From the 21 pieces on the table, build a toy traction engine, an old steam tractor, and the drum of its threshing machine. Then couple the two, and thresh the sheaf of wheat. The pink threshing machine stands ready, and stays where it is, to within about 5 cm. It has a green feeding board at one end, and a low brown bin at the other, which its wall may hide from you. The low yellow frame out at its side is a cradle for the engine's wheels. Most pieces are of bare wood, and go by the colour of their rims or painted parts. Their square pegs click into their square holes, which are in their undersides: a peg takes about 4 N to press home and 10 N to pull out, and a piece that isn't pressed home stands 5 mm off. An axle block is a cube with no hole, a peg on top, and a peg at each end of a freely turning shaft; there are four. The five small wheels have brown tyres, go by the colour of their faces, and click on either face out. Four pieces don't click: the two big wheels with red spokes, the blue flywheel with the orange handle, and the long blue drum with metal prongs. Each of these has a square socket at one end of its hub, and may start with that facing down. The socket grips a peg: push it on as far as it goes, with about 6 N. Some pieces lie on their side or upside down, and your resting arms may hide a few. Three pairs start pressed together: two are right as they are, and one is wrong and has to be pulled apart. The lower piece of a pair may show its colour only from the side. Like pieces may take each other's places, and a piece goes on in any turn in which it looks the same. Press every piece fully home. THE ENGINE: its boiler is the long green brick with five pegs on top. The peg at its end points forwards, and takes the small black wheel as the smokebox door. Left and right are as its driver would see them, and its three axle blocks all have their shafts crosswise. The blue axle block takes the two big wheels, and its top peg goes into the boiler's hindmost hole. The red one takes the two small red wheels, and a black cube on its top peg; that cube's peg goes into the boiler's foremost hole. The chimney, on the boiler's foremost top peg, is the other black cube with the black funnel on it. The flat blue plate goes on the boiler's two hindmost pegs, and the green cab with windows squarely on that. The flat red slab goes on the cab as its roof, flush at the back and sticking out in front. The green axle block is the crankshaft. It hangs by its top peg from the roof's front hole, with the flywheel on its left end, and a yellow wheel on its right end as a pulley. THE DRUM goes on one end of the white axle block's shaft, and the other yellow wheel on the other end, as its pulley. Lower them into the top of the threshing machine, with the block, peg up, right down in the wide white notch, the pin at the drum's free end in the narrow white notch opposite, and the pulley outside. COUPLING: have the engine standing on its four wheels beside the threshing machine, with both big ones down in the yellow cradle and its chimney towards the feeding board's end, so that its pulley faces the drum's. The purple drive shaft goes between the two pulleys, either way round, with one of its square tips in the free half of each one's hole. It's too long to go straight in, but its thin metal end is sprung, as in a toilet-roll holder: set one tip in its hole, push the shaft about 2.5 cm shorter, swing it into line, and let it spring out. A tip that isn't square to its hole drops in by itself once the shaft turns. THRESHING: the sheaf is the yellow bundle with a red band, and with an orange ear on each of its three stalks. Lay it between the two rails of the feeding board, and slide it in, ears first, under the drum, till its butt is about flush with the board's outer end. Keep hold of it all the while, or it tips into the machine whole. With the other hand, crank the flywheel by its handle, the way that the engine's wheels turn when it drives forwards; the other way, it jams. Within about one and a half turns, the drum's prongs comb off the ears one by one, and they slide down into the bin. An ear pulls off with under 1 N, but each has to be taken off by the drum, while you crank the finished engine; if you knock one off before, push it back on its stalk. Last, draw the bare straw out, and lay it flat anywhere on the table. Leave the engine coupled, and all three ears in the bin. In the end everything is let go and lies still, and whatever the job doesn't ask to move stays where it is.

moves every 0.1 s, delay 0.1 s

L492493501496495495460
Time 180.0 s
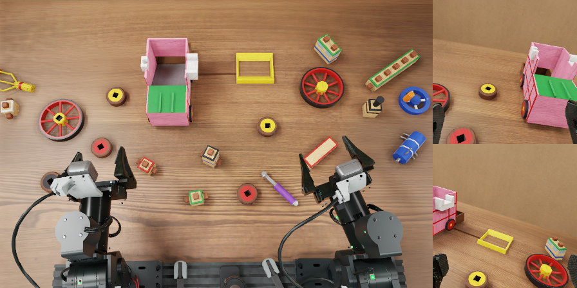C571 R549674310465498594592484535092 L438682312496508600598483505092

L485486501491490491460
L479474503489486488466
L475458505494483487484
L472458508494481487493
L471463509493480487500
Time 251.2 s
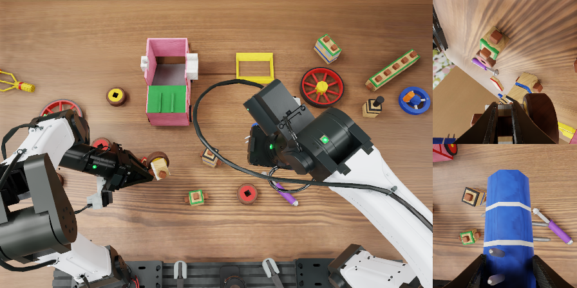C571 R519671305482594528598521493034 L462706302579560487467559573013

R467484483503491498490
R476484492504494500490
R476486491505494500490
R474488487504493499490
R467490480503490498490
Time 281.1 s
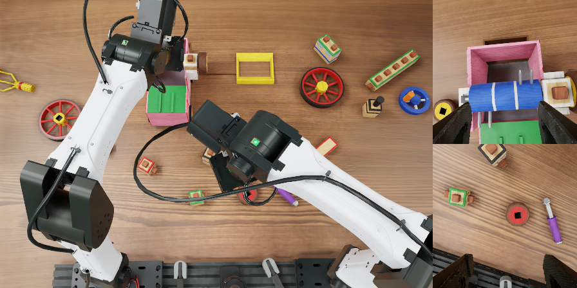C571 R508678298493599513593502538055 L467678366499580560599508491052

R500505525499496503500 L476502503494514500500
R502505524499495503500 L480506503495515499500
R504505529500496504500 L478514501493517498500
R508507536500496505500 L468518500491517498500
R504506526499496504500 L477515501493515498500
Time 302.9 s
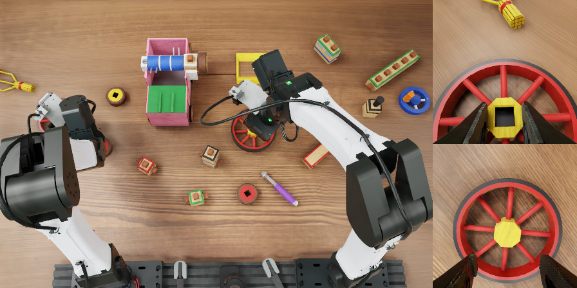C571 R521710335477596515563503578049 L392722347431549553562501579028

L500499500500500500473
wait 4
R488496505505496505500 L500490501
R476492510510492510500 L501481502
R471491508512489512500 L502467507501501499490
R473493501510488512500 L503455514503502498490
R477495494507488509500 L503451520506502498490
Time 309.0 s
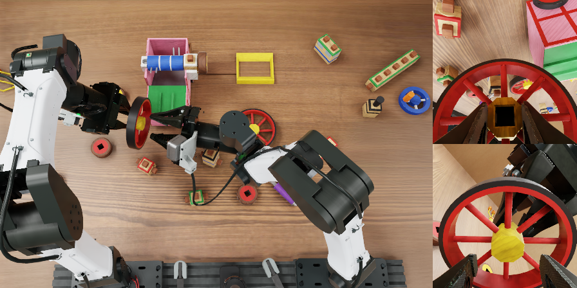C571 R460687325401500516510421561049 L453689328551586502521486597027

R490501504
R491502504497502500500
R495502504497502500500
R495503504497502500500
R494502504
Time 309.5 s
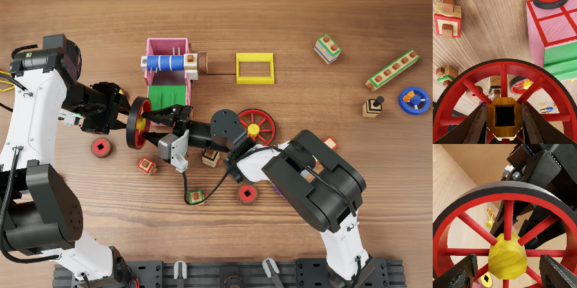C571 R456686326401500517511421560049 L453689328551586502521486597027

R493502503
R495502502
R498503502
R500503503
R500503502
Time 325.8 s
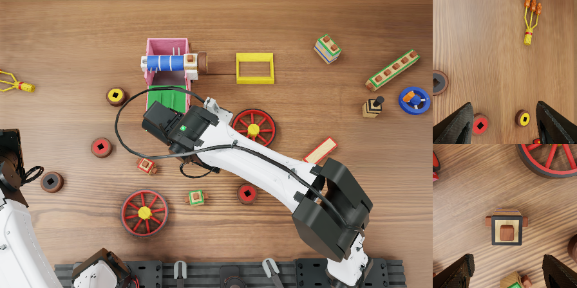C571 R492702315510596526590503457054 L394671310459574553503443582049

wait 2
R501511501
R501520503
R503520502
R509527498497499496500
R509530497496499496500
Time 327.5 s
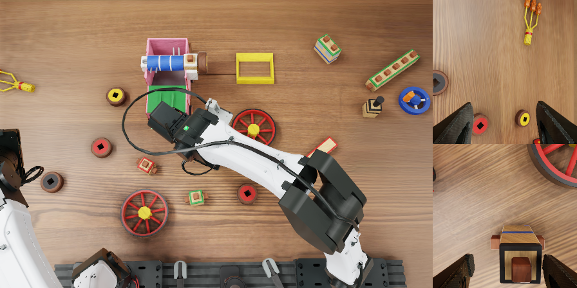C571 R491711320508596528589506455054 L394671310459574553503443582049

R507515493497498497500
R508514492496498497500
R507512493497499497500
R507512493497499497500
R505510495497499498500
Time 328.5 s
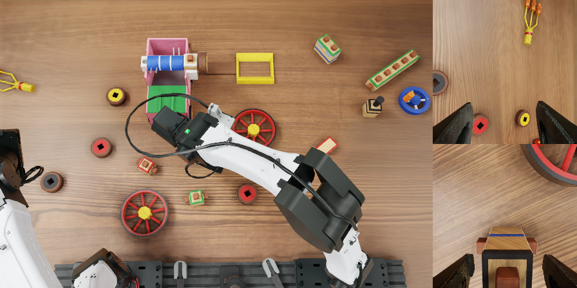C571 R493715318510596526590502456054 L394671310459574553503443582049

hold
R500500500500500500460
R500500500500500500460
R500500500500500500466
R500500500500500500470
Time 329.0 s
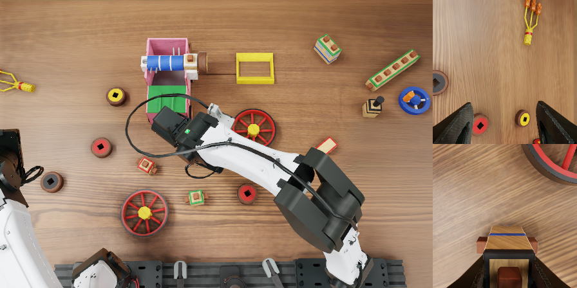C571 R493715318510596525590502456030 L394671310459574553503443582049

R500500500500500500470
R500500500500500500470
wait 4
R500491499 L514505504498505494500
R500482499 L527509508496511488500
R493478503501502509490 L537511511494515483500
R484474509503504519490 L540504515497517482500
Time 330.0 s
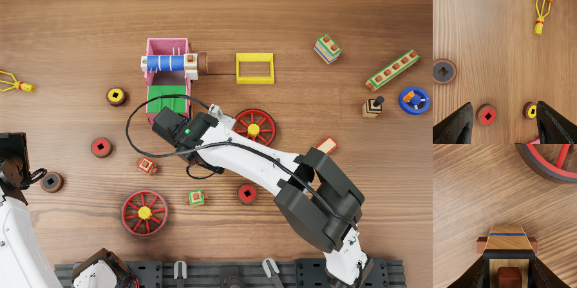C571 R494715317511596524590500456030 L399676309467581549501449586049

R479473512504506526490 L541498516499517483500
R482473509503506527490 L542498514499517482500
R483475506502505527490 L544498513499517481500
R484478504501504527490 L544498511499517481500
R485477503501503527490 L545497509498516480500
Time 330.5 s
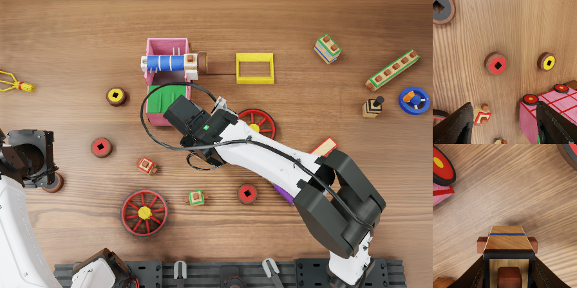C571 R488712322485595528583528451030 L415682310499590543504457590049

R485475503502502527490 L545496508498515480500
R485473502502501528490 L544495507498514479500
R486472501502500528490 L544494505498513478500
R489471499503499527490 L544492504498512478500
R491470497503498527490 L544491503498512477500
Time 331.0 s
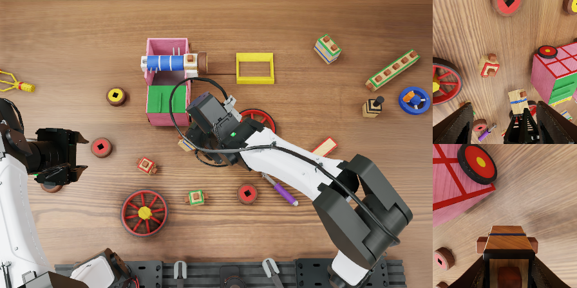C571 R483709326455583534567556451030 L432685309531590531506465594049

R493468494504497527490 L543489503498511477500
R495467493504496526490 L543489502497510476500
R498466490505494526490 L542487502496508476500
R500465488505493526490 L541486502496507475500
R503464482506492525490 L539486502496506475500
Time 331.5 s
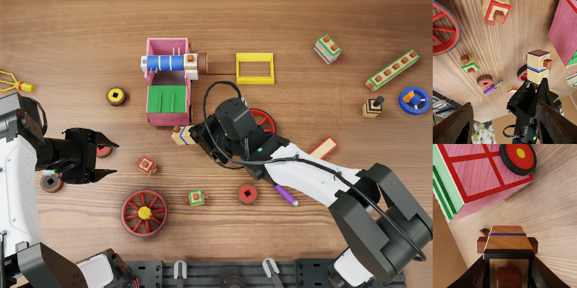C571 R482703327430560539545579458030 L448685306559579516507475597049

R505464479507491524490 L538486502495505475500
R508464474508489523490 L537487501494504475500
R511465471509488522490 L537488500492502474500
R515467465510487521490 L536489499491501474500
R516467460510487520490 L535491498489500474500
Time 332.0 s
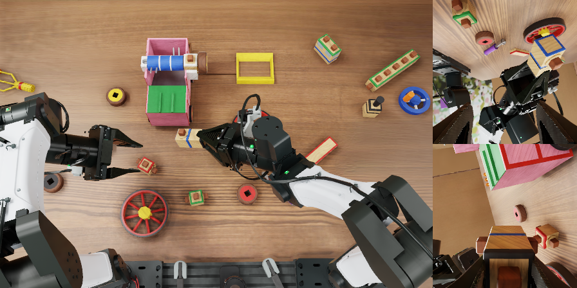C571 R487693320413530539521594474030 L462682305580560504506485599049

R510475469506489513490 L526492499492499481500
R509478470506489511490 L522493500493498483500
R510477472508490511490 L519493499493498485500
R512479471508491510490 L519495499491498485500
R510481474506492508490 L517496499492498487500
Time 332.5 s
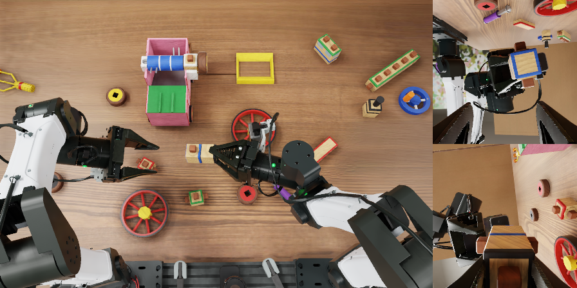C571 R493687309406511532506599486030 L470681304591542499503495600049

R505484482505494506490 L513495500495498490500
R502485489503495504490 L514496499495498491500
R500487494503497503490 L515498499495498492500
R500487495503498503490 L516499499494498492500
R499488496502498503490 L515498500493498492500
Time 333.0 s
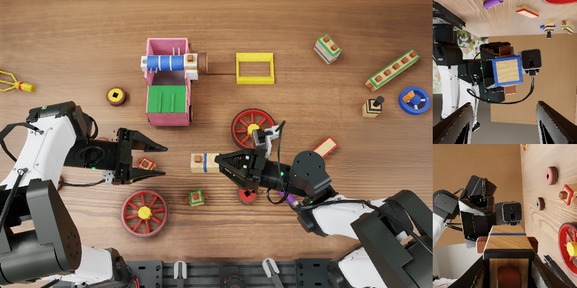C571 R495685304404506528503599489030 L474681304594534498502499600049

R499488497502498503490 L514497500493498492500
R499489497502498502490 L514497500494498493500
R499492499 L513498499493498493500
R499495500 L512497499493498494500
L508496499495498495500
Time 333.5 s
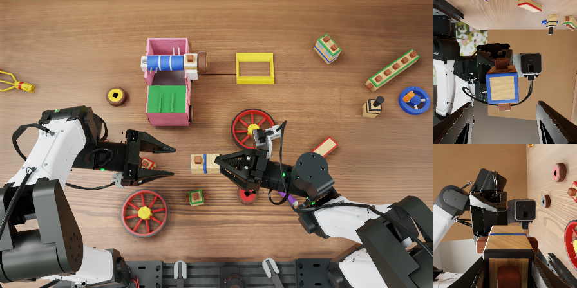C571 R495682303403503526501600491030 L478682304595530498501503600049

L506495499496499495500
R499499502 L505495499497499496500
R499499502 L505495499497499496500
R499498502 L505496499497499497500
R499498502 L504497499498500497500
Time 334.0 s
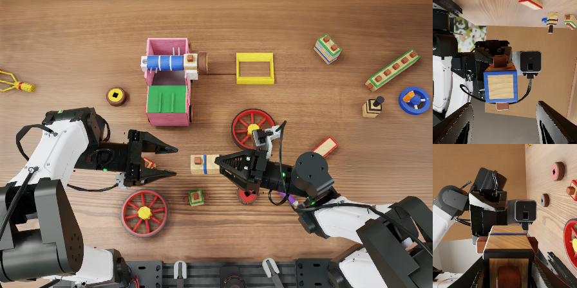C571 R495683303403504526501600490030 L479681304596527498500506600049

R499498502 L502497499
R499498501 L501498500
R500499501
hold
hold
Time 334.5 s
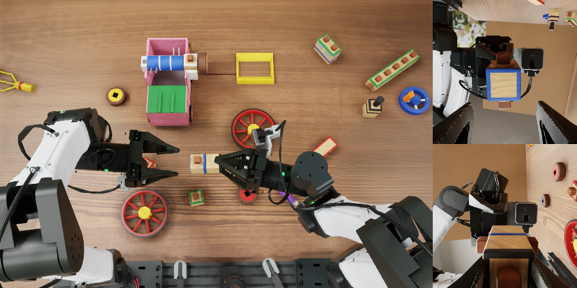C571 R495682303403503526501600491030 L480680303597525498500508600049

hold
hold
L503501500
L506502500
L508502500
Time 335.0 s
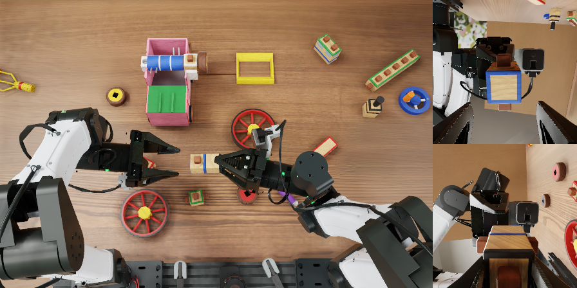C571 R495682303403503526501600491030 L481681304597525498501505600049

L508500497497498500500
L508499496497498499500
L508498496495498499500
L508499497495498499500
L507498497495498499500
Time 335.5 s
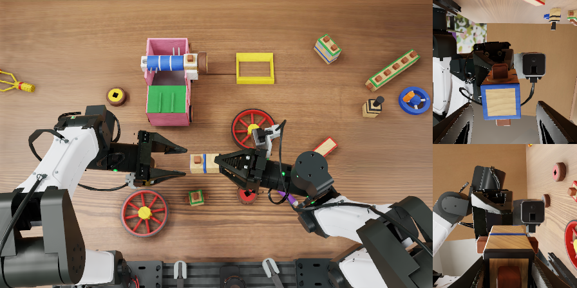C571 R495682303403503526501600491030 L484683304597526498502503600049

L507497496495498499500
L507498497495498499500
L507498497495499500500
L506498497495499500500
L506498497496498500500
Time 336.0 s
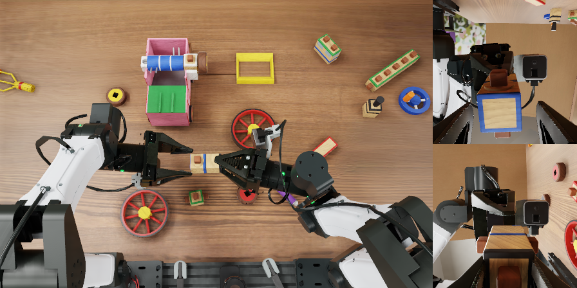C571 R495682303403503526501600491031 L487683304597525498501504600049

L506498497496498500500
L506498496495498499500
L506499496494499499500
L506499496494499500500
L506499497496499500500
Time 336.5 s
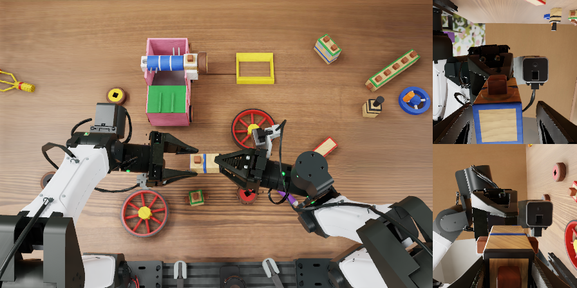C571 R495682303403503526501600491031 L490684304597525498501504600049

L503498497497499500500
L501499496496498500500
L500499497497498500500
L500498497
L500498498
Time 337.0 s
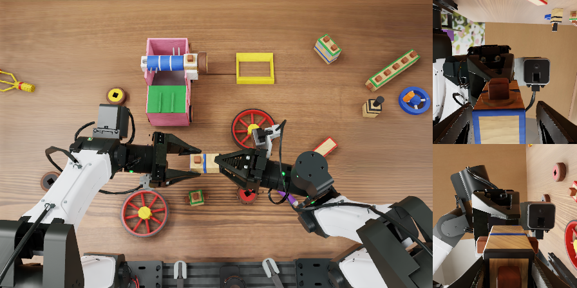C571 R495682303403503526501600491031 L491684304597525498500506600049

L500498498
hold
hold
hold
hold
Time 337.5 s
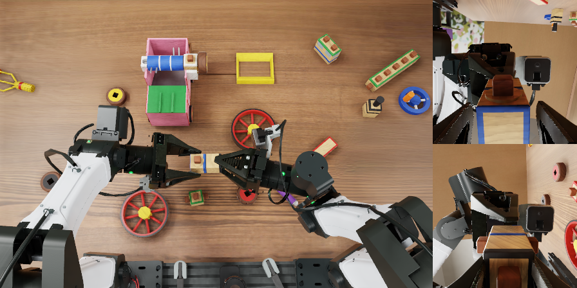C571 R495682303403503526501600491031 L491683303597525499499507600049

hold
L500500500501500500460
L500501500501500500460
L499501500500500500470
L499500500500500500470
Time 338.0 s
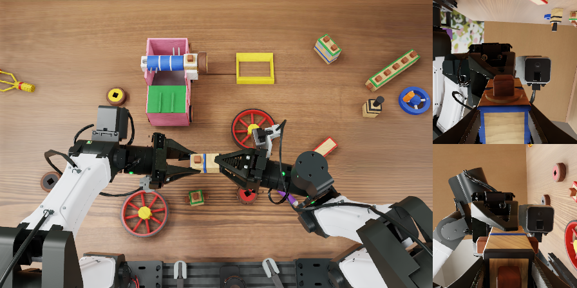C571 R495682303403503526501600491031 L491683303597525499499507600031

L500500500500500500470
L500500501
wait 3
R502501503500502500490 L497502502500499501490
R505502507500504500490 L495504504500497502490
R505502506500504500490 L495504504500498502490
R506503508500506500490 L495506504499497503490
R508504511499507499490 L493507506500496504490
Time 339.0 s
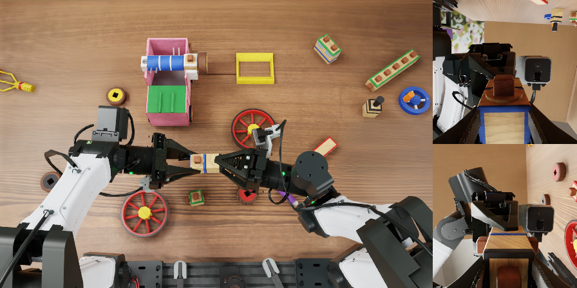C571 R495682303403503525501600491031 L491683303597525499499507600031

R509504512499508499490 L493508506500496504490
R511504514499509499490 L491509507500496505490
R513505516499511499490 L490511508499495506490
R514505517499511499490 L489511509500494506490
R515506518499513499490 L488512510500494507490
R515506518499512499490 L488512509499494507490
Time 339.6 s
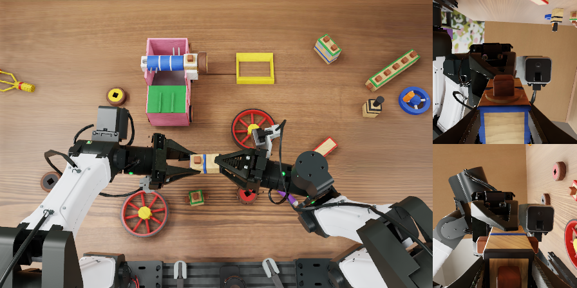C571 R495682303403503525501600491031 L491683303597525499499507600031

R515506518499512499490 L488512510500494507490
R514506518499512499490 L489511510500494506490
R514506518499512499490 L489511510500494506490
R512505515499511499490 L492511506499496506490
R504506504499505499490 L495508503499497504490
R501505497 L497505503
R499504495 L498502501
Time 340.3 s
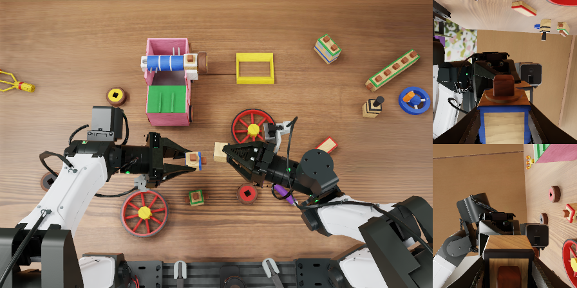C571 R500683309407504537501600491031 L488686305595531504494507600031

R498503495
R498502495
R498501496
R498501497
R498500498
R498500498
R498500498
R499500498
R499500498
R499500498
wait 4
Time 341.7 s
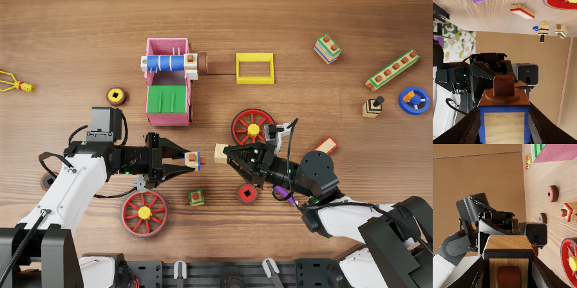C571 R500684309407505537501600490031 L488687305595531504493507599031

hold
R509500505500500499490 L490501502501500502490
R519499509501500498490 L480502504502499504490
R513498523503500494490 L475498511511499508490
R502495534506500490490 L475494517521500512490
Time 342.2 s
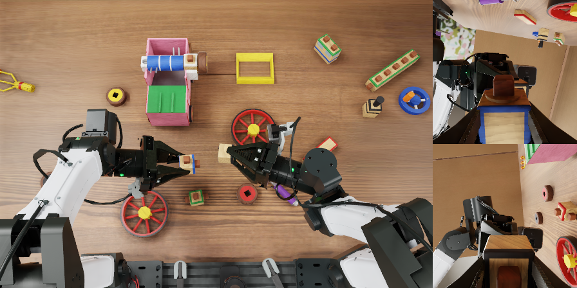C571 R502686310407508537504599487031 L484688305595532504490517598031

R492489543510499489490 L475495517522501515490
R485485545514498488490 L475497515519501518490
R479491543514498485490 L474497514519501519490
R477494538513498485490 L475498513517501519490
R471494536514497483490 L471497512517501522490
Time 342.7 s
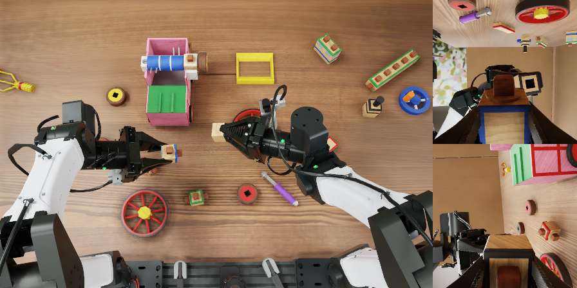C571 R498686323409524533522597490031 L474687310589543513486498599031

R468496535514496481490 L468495512518500524490
R477496529514498486490 L474495509515501520490
R477496526515497485490 L472495508514501522490
R474501523513496482490 L467496508514500524490
R467501521514494480490 L460494510515498528490
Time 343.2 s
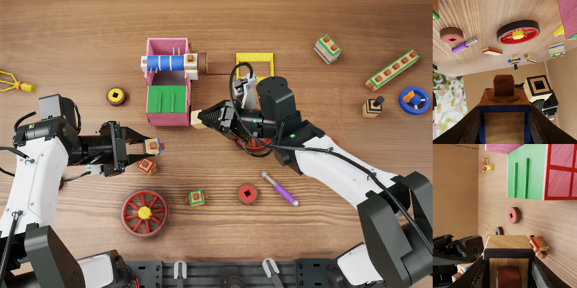C571 R486687329413541527543590502031 L464686314579557522486481597031

R467500519516492479490 L457493509515498530490
R471501515516491479490 L455493508513497530490
R473502512516490479490 L453493507512497531490
R475503508516490480490 L452491505511496531490
R476504506516489480490 L451490503510496532490
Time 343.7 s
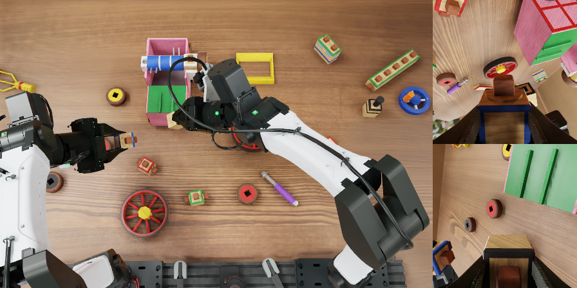C571 R473689329423562518564574520031 L449685317558573536488464592031

R479505503515488480490 L449488502510495532490
R480506502515487481490 L448487502509494532490
R482506500515486481490 L447485500508493533490
R483506498514486482490 L446483499507492533490
R485507497514485482490 L445481497506491533490
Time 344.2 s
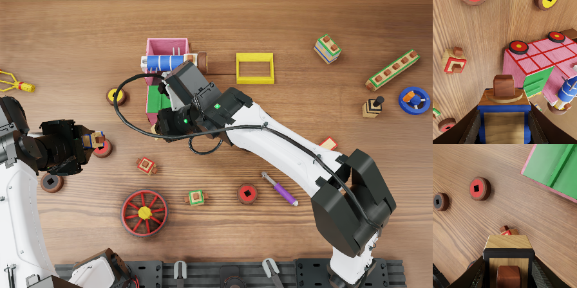C571 R465692323438578511574552543031 L432684318529583548493452588031

R487508496514485482490 L444480495505490532490
R489509495514484482490 L445478492504490532490
R490510494513484482490 L445477489503489532490
R491510494513483483490 L446476486502488531490
R492511494512483483490 L447477483501487531490
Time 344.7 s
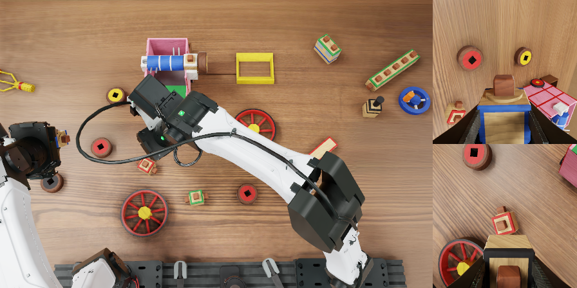C571 R461695315456589507570529566031 L414679317496583556497444583031

R494513494512483484490 L450479481499486529490
R494515495511485485490 L455483479498486526490
R496513499509488488490 L464489479496488521490
R498516503508492491490 L476495483495492515490
R499517506506495494490 L486498487495495511490
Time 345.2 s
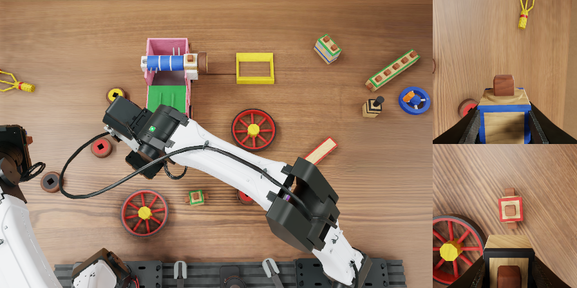C571 R459699308471595507556511582031 L398672313467576557500440580031

R500518506505497494490 L490498490496497508490
R501521504504498494490 L492498491497498507490
R502522503503498494490 L493498492497498507490
R503522503503499495490 L494498492497498507490
R503523503502499494490 L495498494498498505490
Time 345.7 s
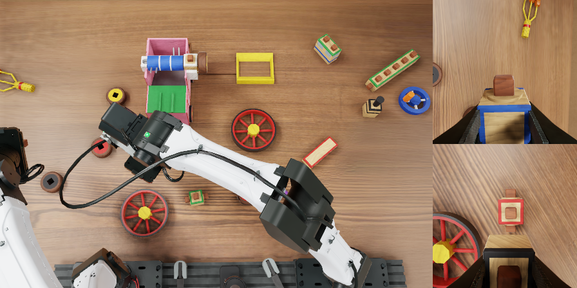C571 R458702308473596509551506586031 L396672312462575554501442581031

R504523502502499494490 L496499496498499504490
R504522502502499494490 L498500498
R504519502502500495490
R504516504501501495490
R504515504501502496490
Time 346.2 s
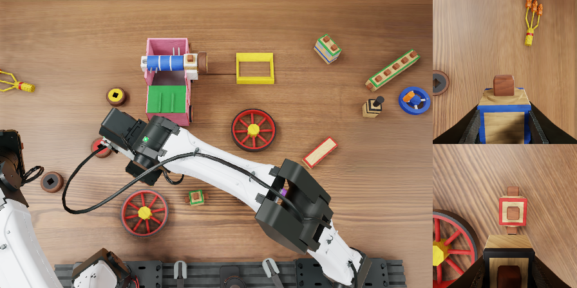C571 R458705307475596510549504587031 L394672310458574552502444583031

R503513505501502496490 L502500501
R504513504501502496490
R503513505501502496490
R503510504501502497490
R502505503
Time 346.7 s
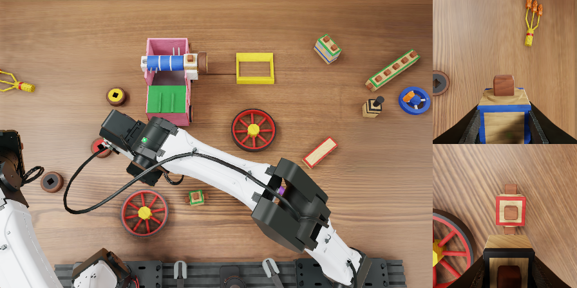C571 R459708308477597510549503587031 L394672310458574552502444583031

R501500502
hold
hold
hold
R493501504
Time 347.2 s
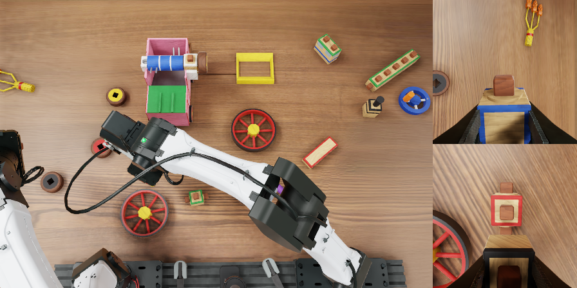C571 R459709308479597511550501587031 L394672310458574552502444583031

R488502507500501501490
R487501508
R488497507500501502490
R487493507
R487492508500500503490
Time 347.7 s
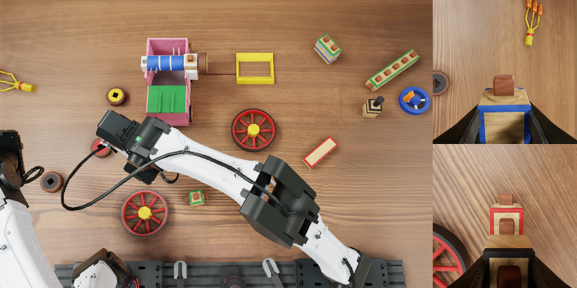C571 R456711310479597511550501586031 L394672310458574552502444583031

R488494507
R491495505
R493495504
R495494503
R496494502
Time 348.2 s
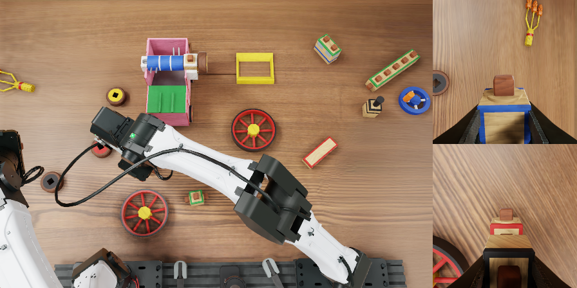C571 R453711312478597511550501586031 L394672310458574552502444582031

R496495502
R497496502
R497498501
hold
R498500500
